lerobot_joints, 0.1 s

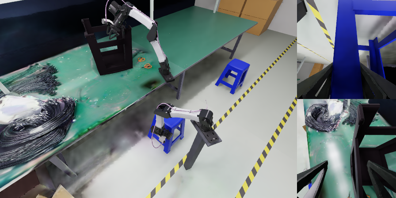R joints -33 115 145 -82 -23 -26, 419 -502 390, 69 1 -72, 2 -100 1, 89. L joints -49 200 108 -14 34 -71, 96 54 -389, -58 -19 -80, 42 -90 -9, 51. Camera 520 689 895, -23 -65 -73, -94 34 -1
{"right_j1.pos": -32.9, "right_j2.pos": 115.1, "right_j3.pos": 145.4, "right_j4.pos": -81.7, "right_j5.pos": -22.9, "right_j6.pos": -26.3, "right_grip.pos": 99, "left_j1.pos": -49.3, "left_j2.pos": 200.4, "left_j3.pos": 108.0, "left_j4.pos": -14.1, "left_j5.pos": 34.0, "left_j6.pos": -71.1, "left_grip.pos": 57}

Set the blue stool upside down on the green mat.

{"right_j1.pos": -31.6, "right_j2.pos": 112.5, "right_j3.pos": 144.7, "right_j4.pos": -83.6, "right_j5.pos": -22.6, "right_j6.pos": -26.1, "right_grip.pos": 100, "left_j1.pos": -47.6, "left_j2.pos": 196.2, "left_j3.pos": 106.6, "left_j4.pos": -14.2, "left_j5.pos": 33.4, "left_j6.pos": -66.0, "left_grip.pos": 13}
